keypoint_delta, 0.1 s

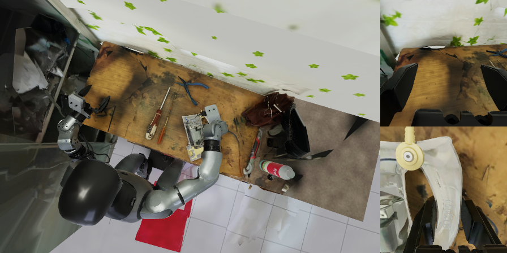R 101 911 70, -5 99 16, 97 1 24, 27. L -355 773 186, 49 28 83, 86 -3 -50, 82. Camera 940, 0 100 7, 100 0 0

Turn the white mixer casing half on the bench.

R496498505523500502469499495 L500500500
